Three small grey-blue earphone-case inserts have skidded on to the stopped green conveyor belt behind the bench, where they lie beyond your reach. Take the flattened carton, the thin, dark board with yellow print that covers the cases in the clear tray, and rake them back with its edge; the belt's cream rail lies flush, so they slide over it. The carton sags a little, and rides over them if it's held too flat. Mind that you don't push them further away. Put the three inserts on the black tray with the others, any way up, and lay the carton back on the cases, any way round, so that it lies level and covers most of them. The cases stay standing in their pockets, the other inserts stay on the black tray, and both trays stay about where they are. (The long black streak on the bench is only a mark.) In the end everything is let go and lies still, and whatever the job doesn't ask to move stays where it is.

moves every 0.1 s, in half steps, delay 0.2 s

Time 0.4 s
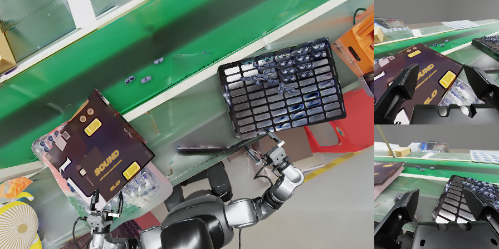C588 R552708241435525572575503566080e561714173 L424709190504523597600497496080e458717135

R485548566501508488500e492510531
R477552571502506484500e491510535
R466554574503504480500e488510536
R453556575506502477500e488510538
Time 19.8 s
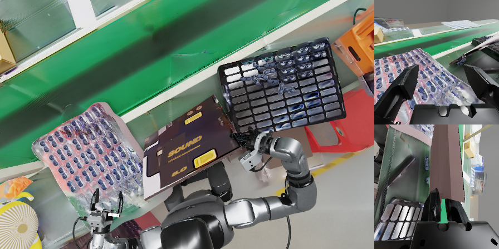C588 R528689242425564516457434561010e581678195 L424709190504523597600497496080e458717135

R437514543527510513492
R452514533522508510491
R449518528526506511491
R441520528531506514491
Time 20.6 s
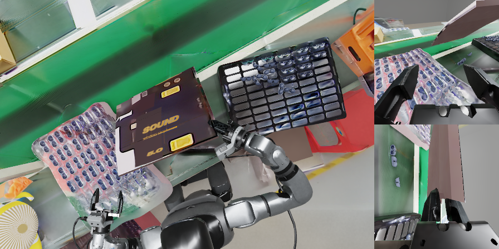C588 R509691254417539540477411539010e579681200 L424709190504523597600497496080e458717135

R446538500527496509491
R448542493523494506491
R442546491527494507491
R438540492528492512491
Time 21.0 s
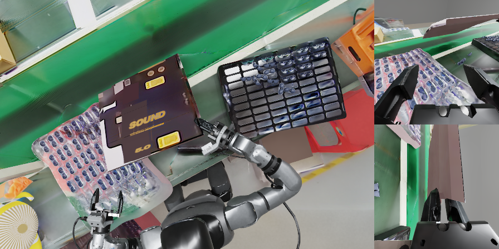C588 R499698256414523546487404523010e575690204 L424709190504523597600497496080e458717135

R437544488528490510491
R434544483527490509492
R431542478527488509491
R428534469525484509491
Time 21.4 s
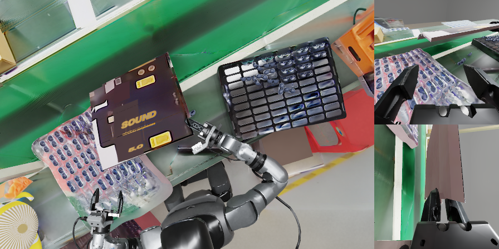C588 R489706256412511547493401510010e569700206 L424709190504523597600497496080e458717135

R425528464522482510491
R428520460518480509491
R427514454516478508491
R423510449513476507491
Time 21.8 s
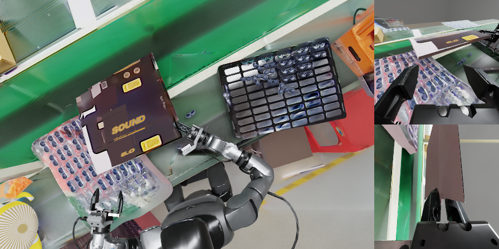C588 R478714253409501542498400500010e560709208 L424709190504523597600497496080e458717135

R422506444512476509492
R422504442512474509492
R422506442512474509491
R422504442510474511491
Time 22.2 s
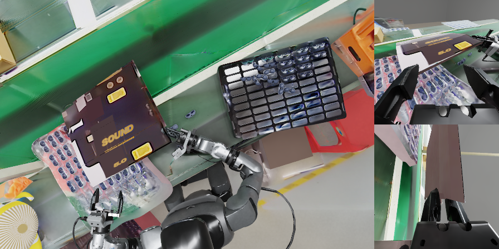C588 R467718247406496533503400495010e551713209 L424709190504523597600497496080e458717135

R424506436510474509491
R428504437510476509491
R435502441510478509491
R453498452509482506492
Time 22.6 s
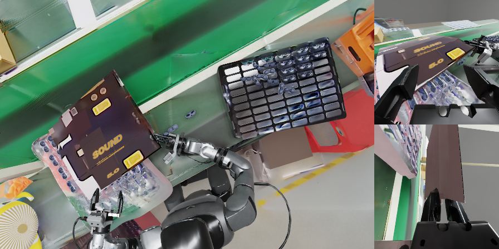C588 R455722240403492522507401492010e542715210 L424709190504523597600497496080e458717135

R462496457507486506492
R464494455507486506491
R463488453506486508492
R468486458507488506491
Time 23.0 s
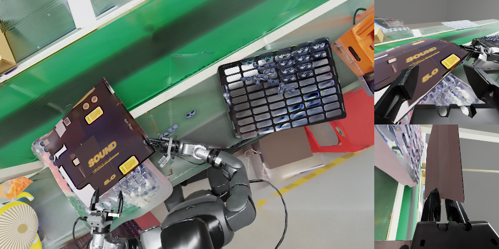C588 R449725235402490516508401492010e536715210 L424709190504523597600497496080e458717135

R471486461507490506491
R474484464507490506491
R476482467506488508491
R476480467506488508492
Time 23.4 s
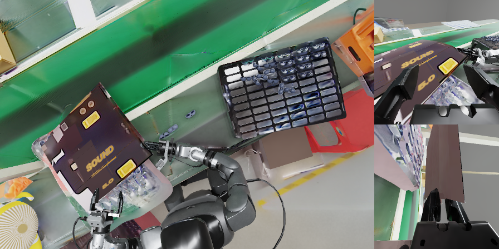C588 R446727232402490515509401492010e533716209 L424709190504523597600497496080e458717135

R476478467506488508492
R476480465507488506491
R476480465507488506492
R480478468506490508491
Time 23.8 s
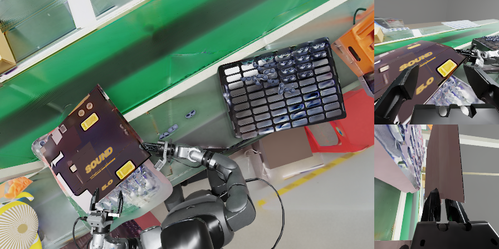C588 R444728231401490513509401492010e531716209 L424709190504523597600497496080e458717135

R481476470506490508491
R482474475506492508492
R482476473507490506491
R482474473506490508491
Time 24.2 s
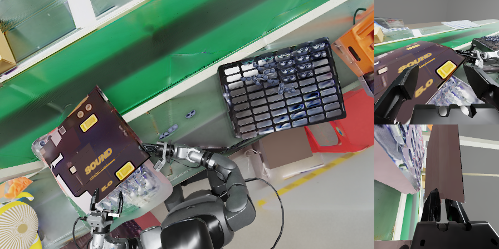C588 R444728230401490513509401491010e530716209 L424709190504523597600497496080e458717135

R484476473506490508492
R489480479505492505492
R491486485503496503492
R496492493
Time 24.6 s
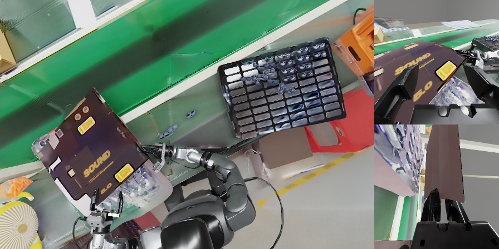C588 R442726228401488510511401490010e530716209 L424709190504523597600497496080e458717135

hold
hold
hold
hold
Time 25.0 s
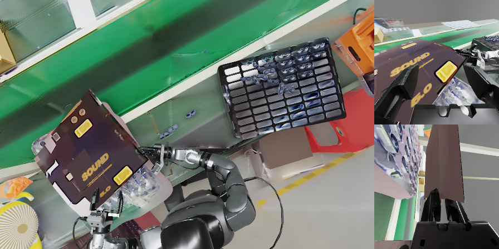C588 R441725226401487509512401489010e529716209 L424709190504523597600497496080e458717135

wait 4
R500524500497500497491
R500542500493500494491
R499540502493500494491
R500536500489498489492
R501530498483498485491
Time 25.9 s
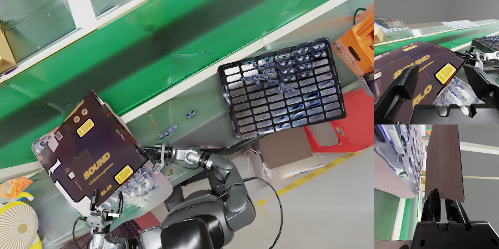C588 R442729227401489509510401491010e529716208 L424709190504523597600497496080e458717135

R499528498481498485492
R500524500481500485491
R502522501483500485491
R502520499483500487491
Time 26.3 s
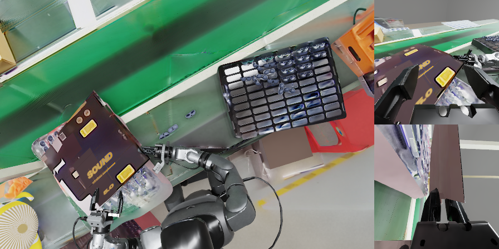C588 R442734226400498509502400498010e528716208 L424709190504523597600497496080e458717135

R502518499485500488491
R502514499488500491491
R502514499488500491491
R503516497489500489491
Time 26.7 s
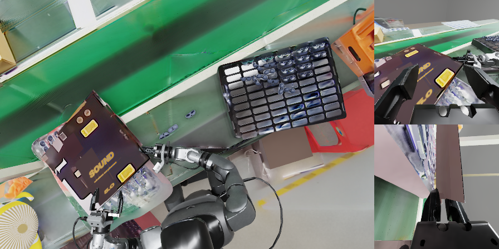C588 R442737226401506509494400506010e529716208 L424709190504523597600497496080e458717135

R503516497487500486491
R502514499489500487491
R502512499492500492540
R504512499495500495540
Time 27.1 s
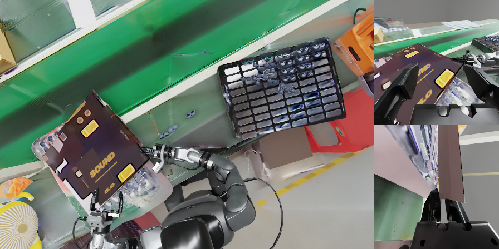C588 R442739226401512508489401511010e529716208 L424709190504523597600497496080e458717135

R504510501497502497539
R504508501497502497519
R504508501497502497506
R504508501
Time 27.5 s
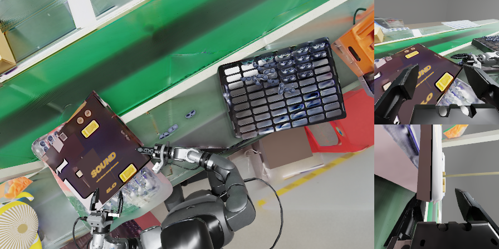C588 R442739226401514508487402512054e529716208 L424709190504523597600497496080e458717135

R504508501
R502506501
R502504501
hold
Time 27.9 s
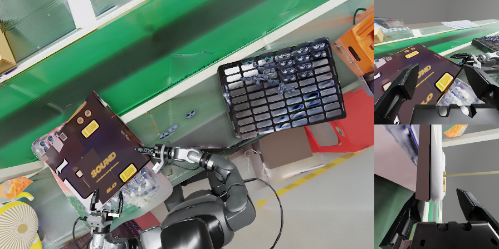C588 R442740226401514508487402513057e529716208 L424709190504523597600497496080e458717135

hold
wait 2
R524498519
R549496536
R546494531
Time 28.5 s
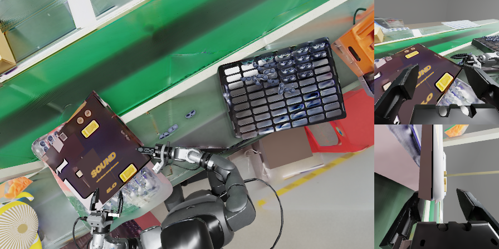C588 R443740226402515509486402514057e530716208 L424709190504523597600497496080e458717135

R532480521493502496487
R528470520487506488487
R533468525481512478493
R530468527478516475500
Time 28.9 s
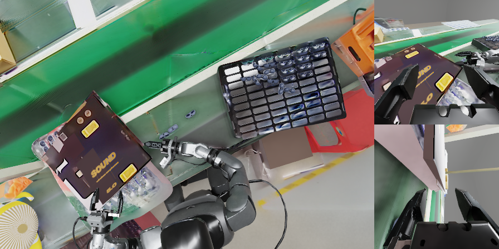C588 R451740232402519510482403516049e537715210 L424709190504523597600497496080e458717135

R522476518476520473500
R515486514477520471500
R511494511477522469500
R512496509475520469500
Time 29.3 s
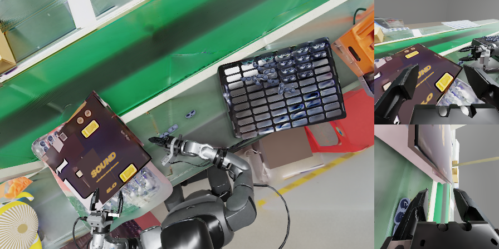C588 R456737235408537515468410531045e542715209 L424709190504523597600497496080e458717135

R514498510476522467500
R514498510478520467500
R512496509478520467500
R515498512480522468500
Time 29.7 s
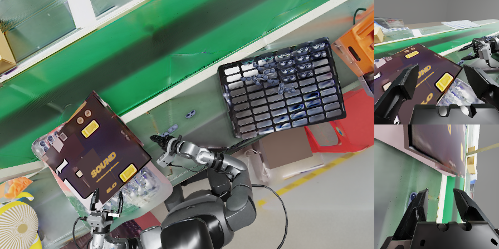C588 R458737236420558517456425549045e539716209 L424709190504523597600497496080e458717135

R515500512480522468500
R515502512480522466500
R516508510478522465500
R518514509478522465500
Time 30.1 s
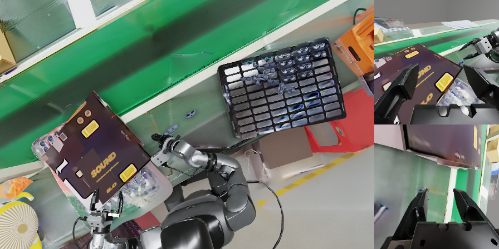C588 R460737236435574515449442564045e532715211 L424709190504523597600497496080e458717135

R518526509479522463500
R516532510479522463500
R516538510480522466500e465470522
R516536510485518471500e472472520
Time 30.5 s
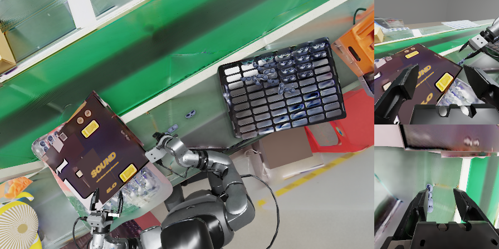C588 R463740237453588509448464577045e524711215 L424709190504523597600497496080e458717135

R514532504486514476500
R507520504491510485500
R505512505495506488500
R504510507495506488500
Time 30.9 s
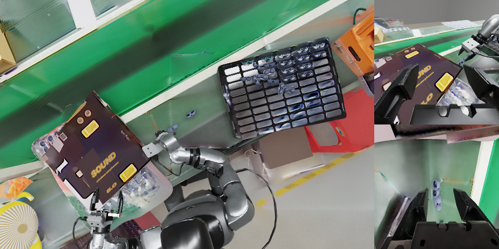C588 R465745237469595503451481585045e519707217 L424709190504523597600497496080e458717135

R502508507495506488500
R502508507496506491500e486478513
R504508509496506491500e490478514
R505510505496506491500
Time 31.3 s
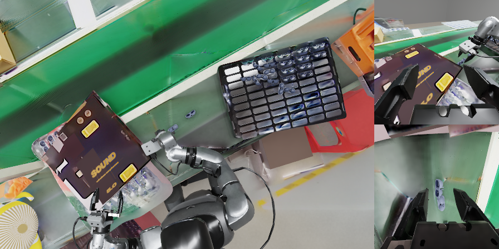C588 R466748237475597500453488588045e516705218 L424709190504523597600497496080e458717135

R505512505496506491500
R500504506500502494500
R499498510
R497496510
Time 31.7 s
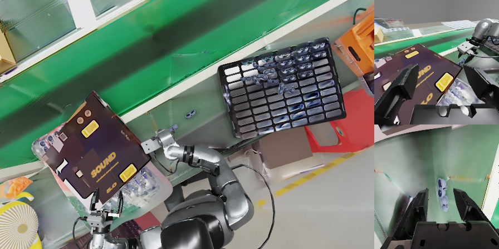C588 R467750237480598496456495590045e515703219 L424709190504523597600497496080e458717135

R498494508
R497494510
R497494510
R498496508
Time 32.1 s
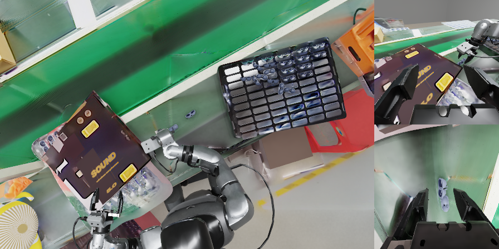C588 R467750237481598495456496590045e514702219 L424709190504523597600497496080e458717135

R499498504
hold
hold
hold
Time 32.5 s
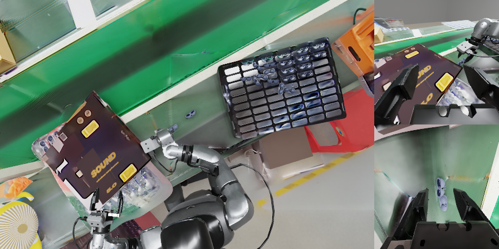C588 R466750238481598496456495589045e514702219 L424709190504523597600497496080e458717135

R501510504
R503522505
R503520503
R503522497
R501520496
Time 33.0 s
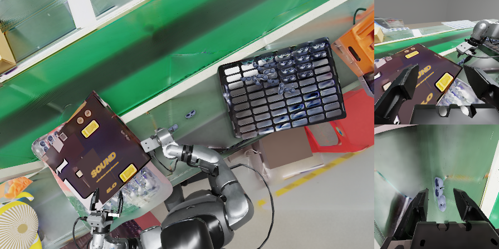C588 R466751239481598498455493589045e514702219 L424709190504523597600497496080e458717135

R503522495
R502518494
R502516494
R502516494
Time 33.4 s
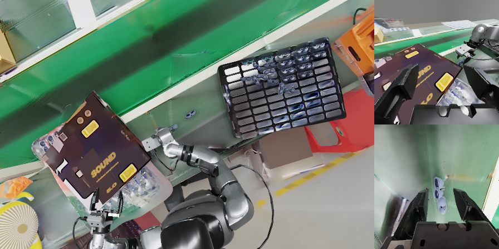C588 R467754239481598499455493589045e514703218 L424709190504523597600497496080e458717135

R502516494
R502514494
R500510494498498501460
R502508494498500501460
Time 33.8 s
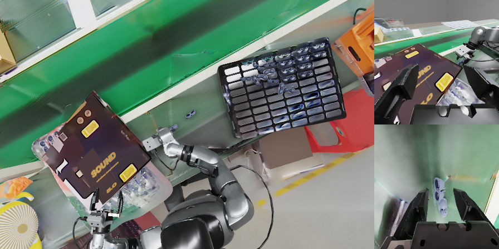C588 R467756239481598499455492589045e513704217 L424709190504523597600497496080e458717135

R502506492496500501471
R502506494496500501488
R504508493496500499488
R504508493496500499488
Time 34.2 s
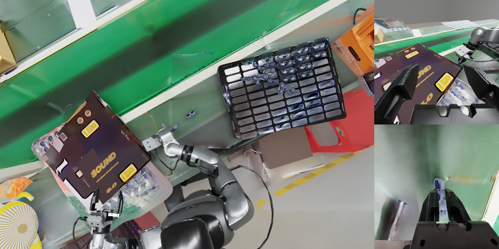C588 R466756239480598499455492589014e513704217 L424709190504523597600497496080e458717135

R506510493
R506510493
R506510493
R506510493
R506472491
R506436491
R527428501496504499492
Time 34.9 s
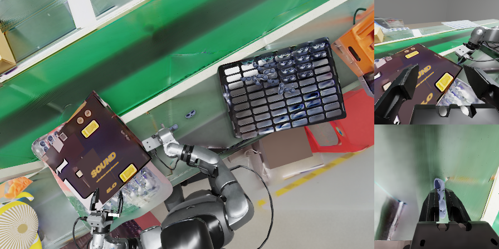C588 R466756240480598499454492589012e514703218 L424709190504523597600497496080e458717135

R548440515500510500500
R574446524498514501500
R588442527498516501500e583468545
R584450526498516501500e581464538
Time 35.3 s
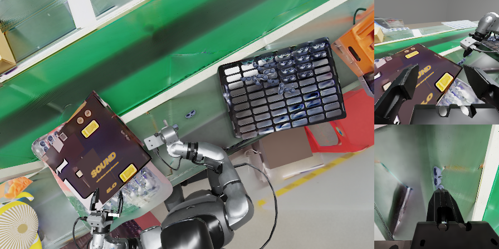C588 R473744242481598499458493591000e520701223 L424709190504523597600497496080e458717135

R573464513493512502500
R541482502493506504500
R544488512495510503500
R551494518497512503500e548482505
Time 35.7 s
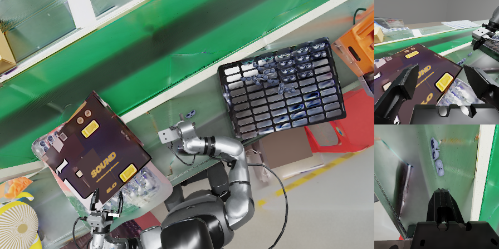C588 R487737248482598502466492594000e533696229 L424709190504523597600497496080e458717135

R566494524498514501500e561476504
R563498519495512503500
R559500518495510503500
R560496524497512503500
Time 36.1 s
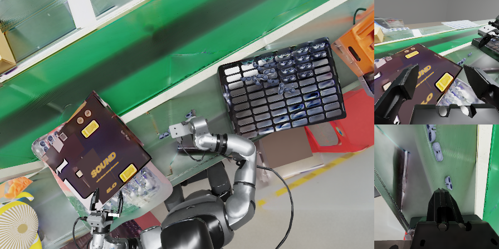C588 R498735251482598502473493596000e542693229 L424709190504523597600497496080e458717135

R561492526499514504500
R561492526499514504500e550472490
R563492529499514504500e548468490
R564494525497512503500
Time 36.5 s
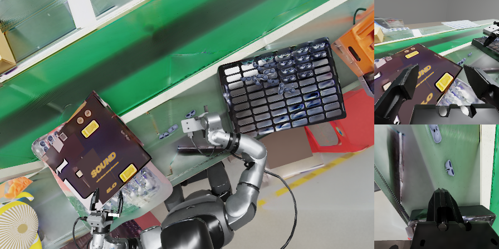C588 R509735255482598503480493598000e551692227 L424709190504523597600497496080e458717135

R562498525497512503500
R565494528499514504500
R565492529501516504500
R567492530501516504500
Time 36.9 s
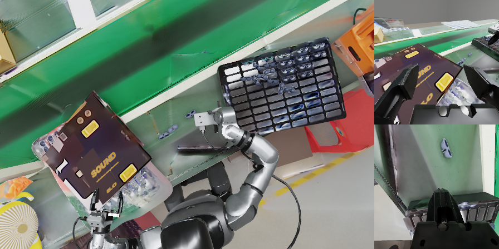C588 R521735260483598503486494599000e558687225 L424709190504523597600497496080e458717135

R568492532501516504500e526476486
R568492530501514504500e521474489
R568500526499514504500
R563506527499512504500
